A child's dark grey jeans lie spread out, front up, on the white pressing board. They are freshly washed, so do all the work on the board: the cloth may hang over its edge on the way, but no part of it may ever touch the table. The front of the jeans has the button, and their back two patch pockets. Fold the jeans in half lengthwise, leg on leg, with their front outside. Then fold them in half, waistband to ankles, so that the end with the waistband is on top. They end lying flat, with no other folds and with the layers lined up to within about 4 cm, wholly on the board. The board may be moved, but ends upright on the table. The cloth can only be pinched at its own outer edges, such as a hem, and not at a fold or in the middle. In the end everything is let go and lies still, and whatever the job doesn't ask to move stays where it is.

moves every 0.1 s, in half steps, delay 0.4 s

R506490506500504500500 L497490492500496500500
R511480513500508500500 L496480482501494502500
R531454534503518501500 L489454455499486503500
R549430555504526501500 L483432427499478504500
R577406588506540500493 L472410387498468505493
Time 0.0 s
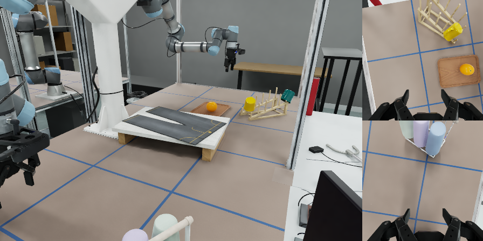C522 R401609370497600500472499404087 L593600726498600500441499419087

R599390614507550502493 L464396352498458507493
R625384647507560502489 L452392311499450509489
R646382672510568503489 L443394280499444511489
R662390694510574503490 L434402254498438511490
R674398709511578502492 L428412237498436511492
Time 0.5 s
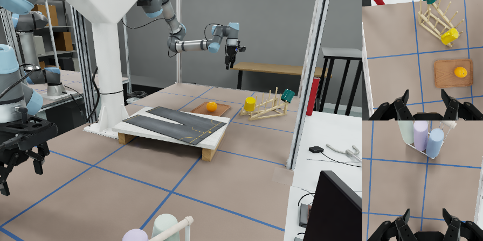C522 R407601376496600502462500407087 L591593718496600500449498414087

R681412719511580502491 L426426225498434511490
R688424725511580502492 L424436217498432513491
R692438730511580502490 L422450212498432513490
R692448732512580504492 L421462210498432513491
R693460736512580504490 L420474208498432513490
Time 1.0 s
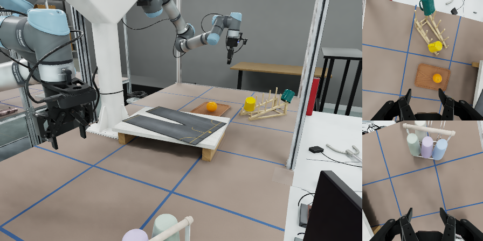C522 R429584401497600507432503427074 L583577685492600497476495403075

R695468735512582504491 L420484208498432513492
R696482737512582504491 L420498206498432513490
R698492736511582502491 L420506206498432513491
R696504737511582502490 L420520206498432513490
R698516736511582502491 L420530208498432513491
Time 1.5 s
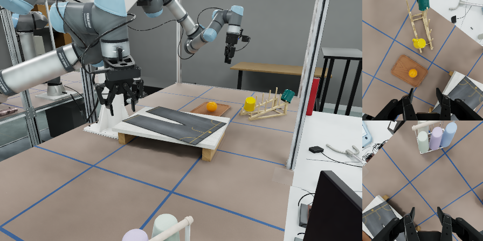C522 R458575435500599514408505461064 L573570642487599492512494401065

R695530733511582502490 L422546214498432513490
R692542730511580502491 L424558217498434513491
R680556715511576502491 L428570235498436511491
R670568704511572502493 L431580251498440511492
R645576676511564502493 L441584286497446510493
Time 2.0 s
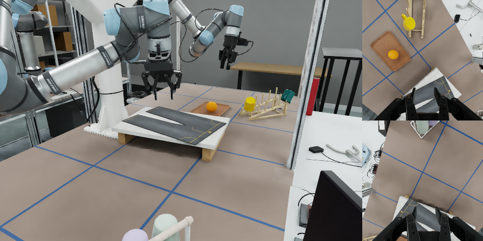C522 R488575469505598518400505504053 L561572598484598486546495412054

R625580654510556503495 L449586315499452509494
R593570616507544502500 L461574361498464507500
R568558587504534501500 L470562396499472504500
R543540557503522501500 L480542435499482503500
R526524533502512499500 L487526462499490503500
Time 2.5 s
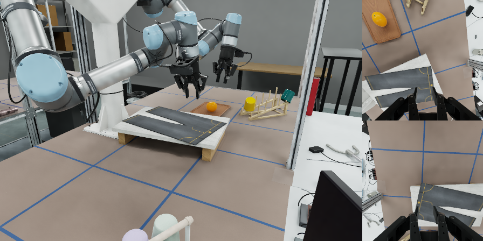C522 R515583500512597520409502542043 L552583560484597480573498431044

R513514519502506499500 L493514479
R506506511 L496506489
R503502508 L497502492
R502502506 L496500495
L497500497
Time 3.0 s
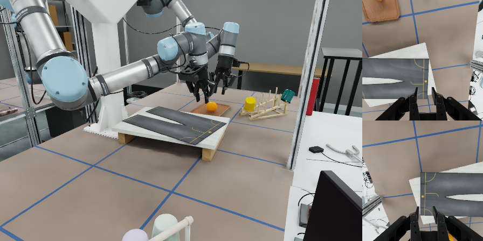C522 R525591512514597521417500556040 L547591545485596478582500442041

hold
hold
hold
hold
hold
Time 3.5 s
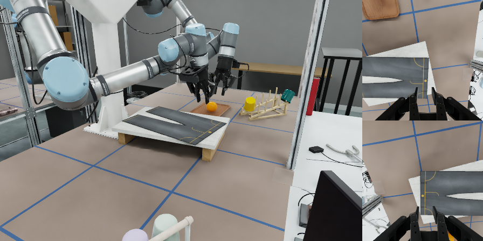C522 R526592513515597521418500557040 L547592544484596477582500443041

R501522489492500507500 L511522502507500495500
R504544482485502512500 L523544505512502492500
R507592470475502519500 L539594508522502484500
R508634461466504524500 L550634510527502480500
R507664459464502525500 L550664510529502479500
R506682462466502524500 L548682511527502480500
R503672472474502517500 L535672509520502485500
R500656481485500512500 L523656507514502491500
R501624489491500505500 L512624504507502495500
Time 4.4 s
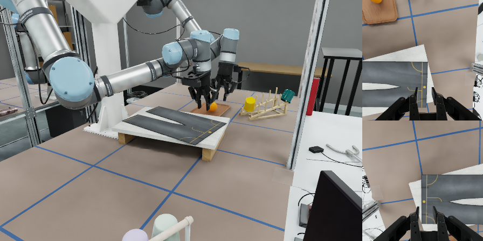C522 R527601510509599512418500558040 L551601544489598484582500442041

R501596496 L507596502
R499564498 L503564501
R499544498 L503542501
R497526499500500500460 L503526501499500498460
R497516499500500500460 L502516499499498498460
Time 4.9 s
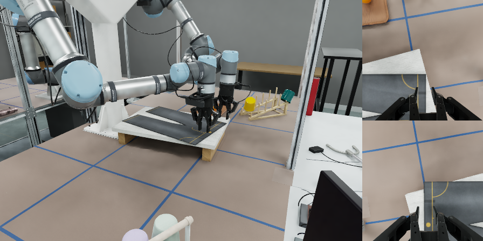C522 R527626507500600500419500558040 L556626545496600494581500441041

R497510497500500500460 L502508499499498498460
R497508497 L501506502
R499506496501502502471 L501504502502500499471
R499504496501502502485 L501504504502500499486
R499504496501502502488 L501504504502500499488
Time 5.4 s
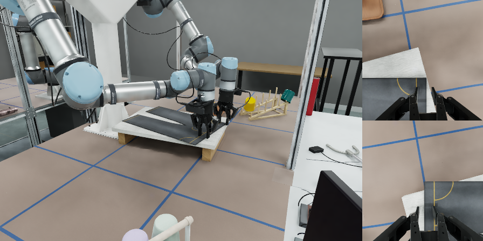C522 R527632507500600500419500558034 L556632545496600494581500441035

R499500498500500500488 L501502504500500500488
R499500498500500500488 L501500502500500500488
hold
hold
R499488498 L500490500
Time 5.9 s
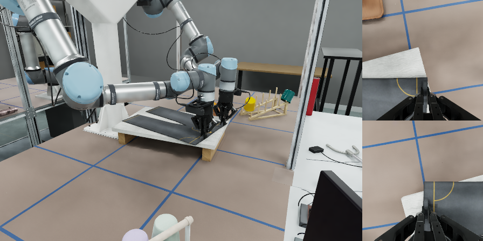C522 R527633507500600500419500559012 L556633545497600495581500441012

R499478498 L500478500
R499446498497500499490 L500446500
R500416500 L501418502497500499490
R497376499495500493490 L499378504494500494490
R494344502492500488490 L496346508492500490490
R487310506488500483490 L490314514488500483490
R480286509484500478490 L485288518484500478490
R471268514481500475490 L477270525481500475490
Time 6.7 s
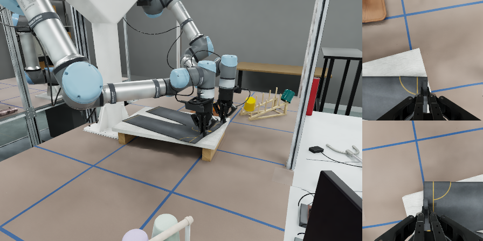C522 R527628507500600499419500559012 L555628546497600495581499441012

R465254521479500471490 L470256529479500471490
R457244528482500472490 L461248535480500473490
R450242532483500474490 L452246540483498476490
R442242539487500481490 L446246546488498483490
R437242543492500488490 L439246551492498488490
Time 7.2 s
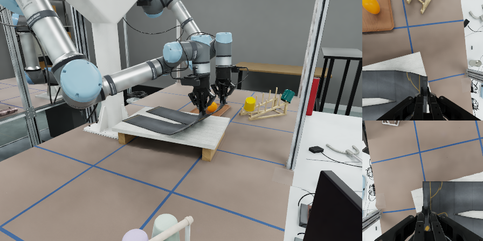C522 R524601508508599493419511558012 L553600547505599488580489441012

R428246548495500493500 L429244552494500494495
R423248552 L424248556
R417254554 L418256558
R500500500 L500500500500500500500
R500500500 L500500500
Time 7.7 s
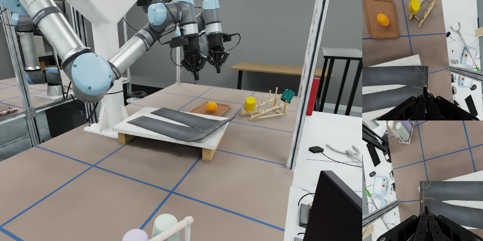C522 R517563514519597485421524557000 L546563553516597481579476443000

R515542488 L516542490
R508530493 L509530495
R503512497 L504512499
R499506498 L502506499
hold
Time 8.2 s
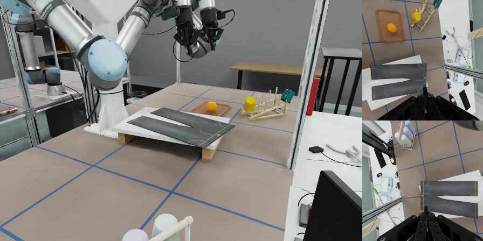C522 R511541518520597484422525557000 L540541558517596480578474443000

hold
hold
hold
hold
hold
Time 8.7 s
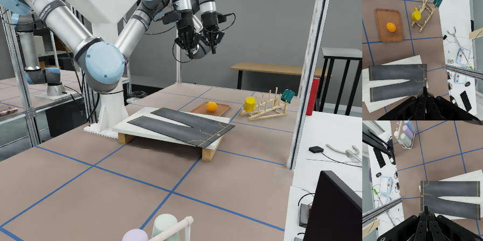C522 R512544518520597484422525557000 L541544557517597480578475443000

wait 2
R509514497503500501500 L504512492499500503500
R517528494507500502500 L510526486499500504500
R535564486514500504514 L523562469498502513514
R551592476520500504510 L536594456498502520510
R570628465527498505520 L547630441498504526520
R583654459534498505520 L558656429498504530520
R592672453538498506519 L566674422497504535520
R597682450540498505518 L569684419498504537518
R592676449538498506519 L566680422497504535520
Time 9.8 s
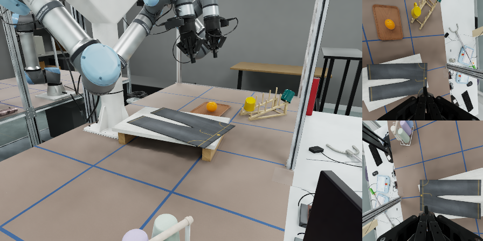C522 R515551517519598489421522558005 L543550554512597480579478443005

R587668451535498505517 L561672426498504532517
R570638459529498505512 L548638437498504526514
R556610466524498502510 L537610449499502522511
R536572475516500503505 L524572466499502515506
R521544482511500501500 L514542478499502509500
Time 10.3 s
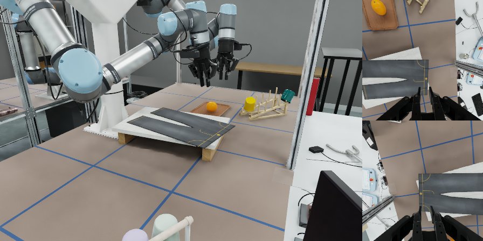C522 R529576511516598508420508559028 L553575543495598478581491442028

R513524487 L506522487
R507512491 L502510493
R504504492 L498504494
R502502495 L497502497
R502500495 L497500497
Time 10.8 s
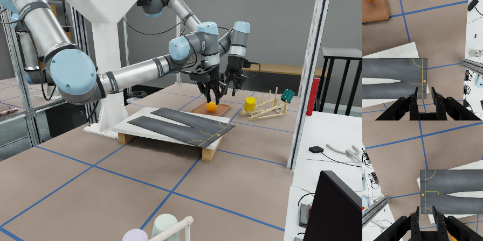C522 R536591507515597520419500559039 L559591536485596478581499441040

hold
hold
hold
hold
hold
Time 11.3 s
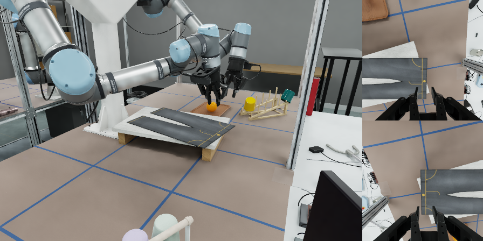C522 R537592506515597521419500559039 L559592535484596478580499440040

R497522492491500505500 L508522504505498496500
R499544484485500512500 L517544507512498492500
R497592473474500517500 L530592513521498486500
R498634469466498524500 L541634515527498480500
R497662467466498524500 L542664517527500480500
R495680468466498524500 L539682516527500480500
R497670478476498517500 L527672512519500487500
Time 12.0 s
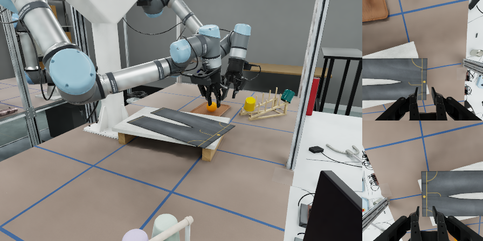C522 R537594504513597518420500560039 L559594535485597479580499441040

R496656489485500512500 L518658509514500491500
R497624497492500507500 L510626505507500495500
R499596503 L506598504
R498566505 L503566503
R500542506 L503544501
